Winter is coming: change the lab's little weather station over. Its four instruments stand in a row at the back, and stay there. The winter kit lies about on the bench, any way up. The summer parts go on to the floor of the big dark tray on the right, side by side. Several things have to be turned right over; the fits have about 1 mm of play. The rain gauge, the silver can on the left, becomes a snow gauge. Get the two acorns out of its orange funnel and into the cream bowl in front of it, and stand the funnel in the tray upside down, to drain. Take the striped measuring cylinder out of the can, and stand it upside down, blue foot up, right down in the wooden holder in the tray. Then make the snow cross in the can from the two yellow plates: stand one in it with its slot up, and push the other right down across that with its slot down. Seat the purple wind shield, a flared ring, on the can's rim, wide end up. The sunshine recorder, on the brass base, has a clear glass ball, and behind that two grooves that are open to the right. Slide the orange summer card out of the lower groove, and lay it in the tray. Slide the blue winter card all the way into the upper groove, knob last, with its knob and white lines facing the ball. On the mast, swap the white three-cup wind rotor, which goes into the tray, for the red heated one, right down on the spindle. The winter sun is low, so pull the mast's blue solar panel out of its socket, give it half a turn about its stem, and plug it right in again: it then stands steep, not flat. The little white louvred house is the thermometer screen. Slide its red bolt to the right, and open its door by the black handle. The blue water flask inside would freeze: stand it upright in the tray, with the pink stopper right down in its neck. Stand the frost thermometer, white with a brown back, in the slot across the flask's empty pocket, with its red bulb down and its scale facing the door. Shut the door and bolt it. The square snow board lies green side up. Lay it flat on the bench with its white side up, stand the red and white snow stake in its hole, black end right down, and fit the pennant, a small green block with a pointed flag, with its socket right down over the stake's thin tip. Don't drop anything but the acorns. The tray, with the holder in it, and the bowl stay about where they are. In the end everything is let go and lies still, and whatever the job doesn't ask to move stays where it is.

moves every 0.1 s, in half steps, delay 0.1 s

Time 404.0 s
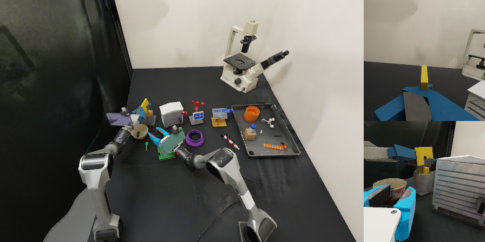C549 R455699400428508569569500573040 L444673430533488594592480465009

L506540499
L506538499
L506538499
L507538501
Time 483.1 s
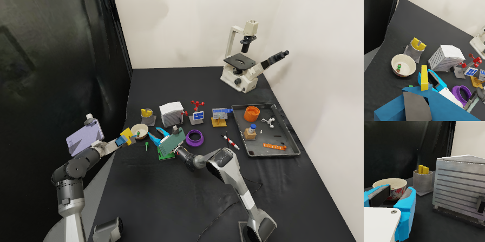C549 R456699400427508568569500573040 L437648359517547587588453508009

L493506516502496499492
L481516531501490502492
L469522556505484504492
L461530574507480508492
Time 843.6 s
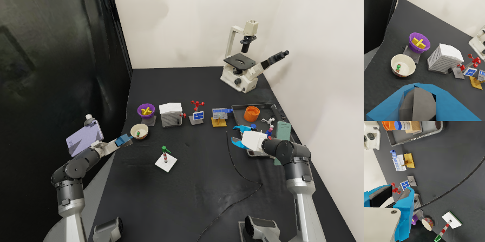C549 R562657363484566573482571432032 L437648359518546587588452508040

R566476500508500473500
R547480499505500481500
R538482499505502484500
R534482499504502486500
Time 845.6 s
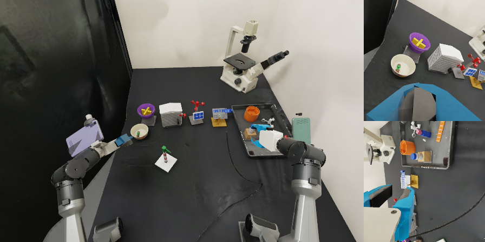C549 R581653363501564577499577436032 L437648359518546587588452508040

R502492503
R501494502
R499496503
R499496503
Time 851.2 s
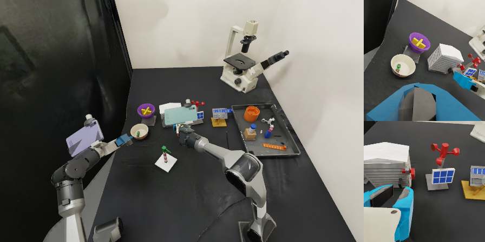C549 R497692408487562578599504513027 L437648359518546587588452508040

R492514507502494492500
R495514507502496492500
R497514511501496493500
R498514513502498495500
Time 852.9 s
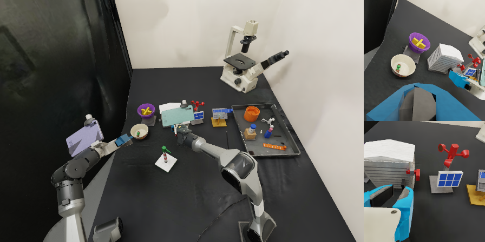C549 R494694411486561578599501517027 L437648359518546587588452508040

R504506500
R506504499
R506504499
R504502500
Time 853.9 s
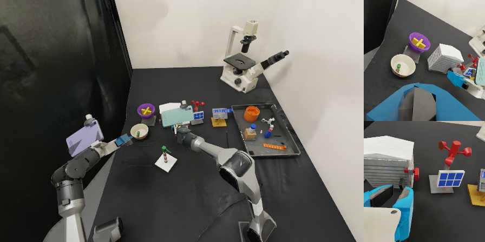C549 R494697413487562578599500516027 L437648359518546587588452508040

R500504516
R498506517
R501506513
R502506512
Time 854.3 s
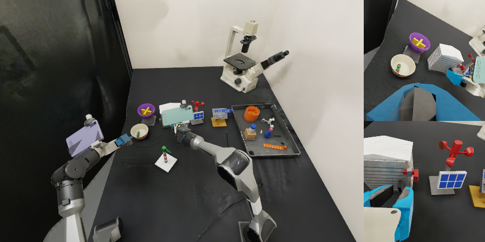C549 R494699415487562578599501516027 L437648359518546587588452508040

R501506513
R501504513
R500502509
R503500505
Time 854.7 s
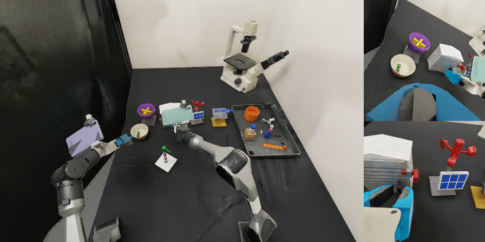C549 R494700416487562578599501516027 L437648359518546587588452508040

R504498503
R504498503
R504498503
R504498503
R504498503
R504498503
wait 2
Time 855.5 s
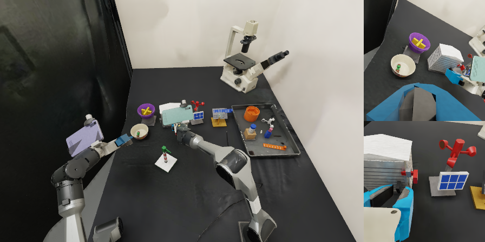C549 R494700417487562578599501516027 L437648359518546587588452508040

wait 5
R498500501500500500495
R498498501500500500495
R500500500500500500490
R500500500500500500490
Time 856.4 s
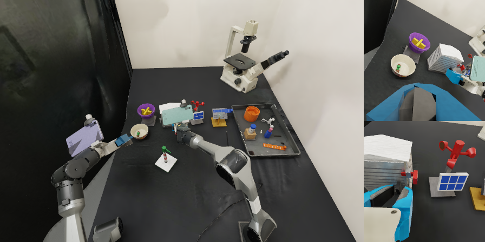C549 R494700417487561578599500517021 L437648359518546587588452508040

R500502500498500501491
R500502500498500501493
R500502500498502501494
R502502499499502503495
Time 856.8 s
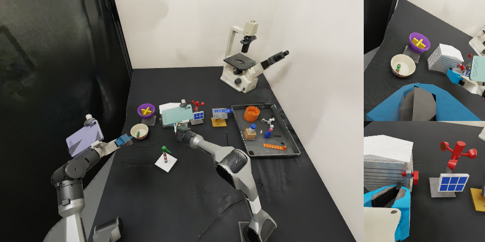C549 R494700417486562578598500518008 L437648359518546587588452508040

R502502499499502503495
R502502499499502503495
R503502498500502500505
R504502500500500500500
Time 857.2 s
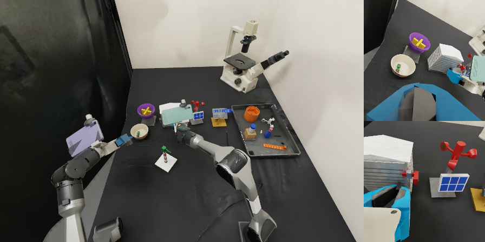C549 R494700417486562578598500518008 L437648359518546587588452508040

R505502502500496500500
R508502502500494500500
R509502504500492500500
R509502504498492501500
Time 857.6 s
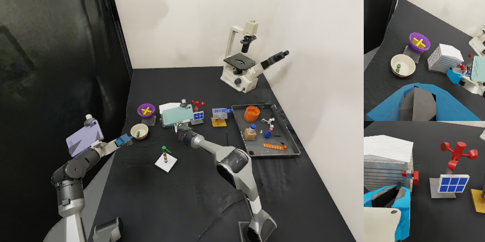C549 R494700417485561577598500519008 L437648359518546587588452508040

R509502504500492500500
R508502502500492500500
R510502501498492501500
R510502501498492501500
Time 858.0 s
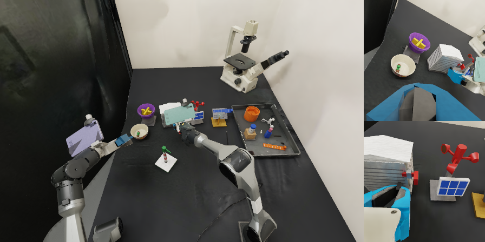C549 R494700418480561577597500524008 L437648359518546587588452508040

R510502501498492501500
R510502501498494501500
R510502501498494501500
R508502502498494501500
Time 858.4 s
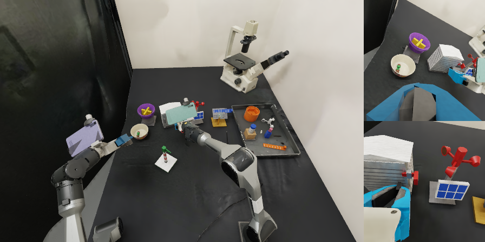C549 R495700419477561576596500529008 L437648359518546587588452508040

R508502502498494501500
R509502500
R506502499498496501500
R506502499
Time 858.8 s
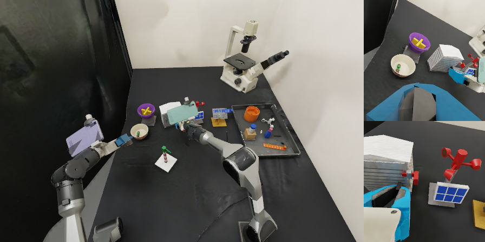C549 R495700420474561574594500533008 L437648359518546587588452508040

R505502497
R505502497
R505502497
R505502497
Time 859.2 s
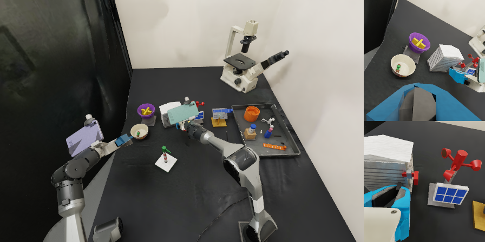C549 R496700420473562574594500534008 L437648359518546587588452508040

R505502497
R505502497
R505502497
R504502495
R504502495
R504502495
R504502495
R504502495
R504502495499502503523
R505502497498502501523
R503502498499502503513
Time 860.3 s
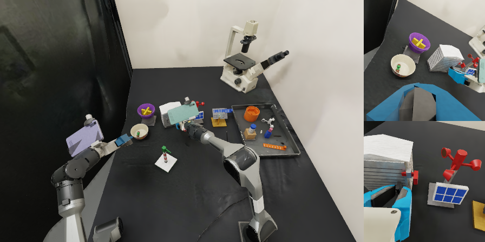C549 R496700420473562574594500534022 L437648359518546587588452508040

hold
hold
R498498497
R500498496
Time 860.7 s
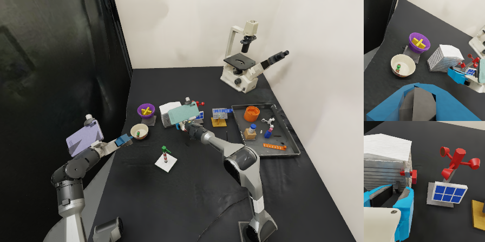C549 R496700420473562574594500534029 L437648359518546587588452508040

R501490486
R503480476
R504474470
R505470468
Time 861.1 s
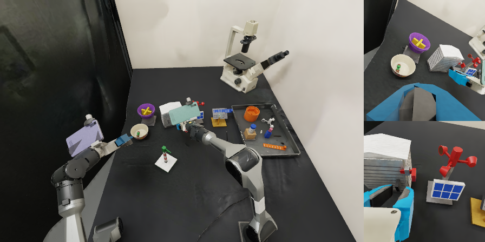C549 R498699418473562574594501533029 L437648359518546587588452508040

R509460458499498498540
R512450448499500498540
R518438437499500498526
R520432432499500498507
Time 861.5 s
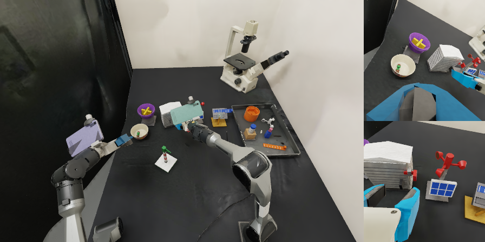C549 R500691412473561574594501534065 L437648359518546587588452508040

R519436435
R517446440
R512464452
R509480463
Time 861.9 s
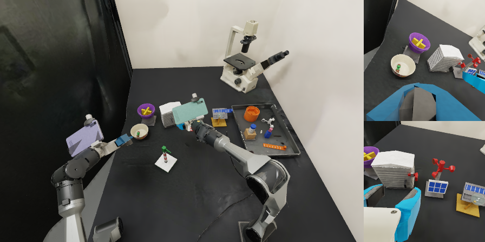C549 R503678403472560575594501534069 L437648359518546587588452508040

R503496476
R500506484
R498510488
R497510490
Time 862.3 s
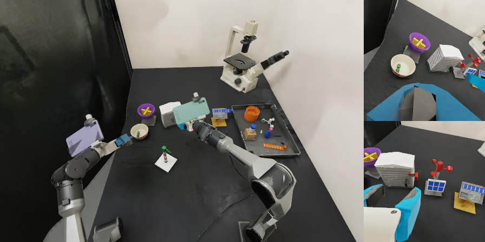C549 R504676400473560575594501534069 L437648359518546587588452508040

R497508490
R495506491
R495506491
R495506491
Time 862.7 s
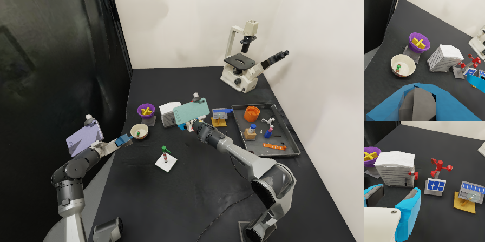C549 R504676400473561575594501534069 L437648359518546587588452508040

R495506491
R495506491
R495506491
R496506493
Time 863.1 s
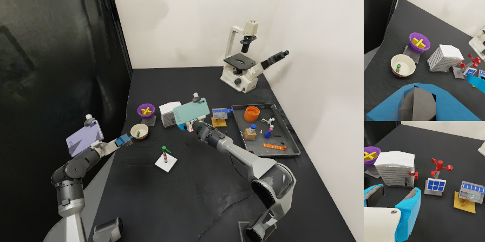C549 R504676400473561575594501534069 L437648359518546587588452508040

R495506491
R496506493
R496506493
R495506491
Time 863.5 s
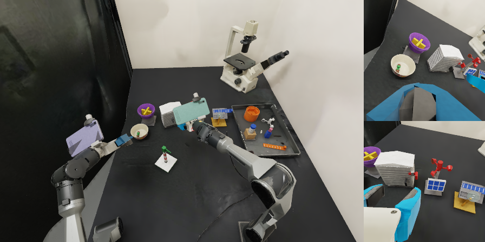C549 R504676400473561575594501534069 L437648359518546587588452508040

R495506491
R496506493
R496506493
R496506493
R496506493
R496506493
R496506493
R496506493
done
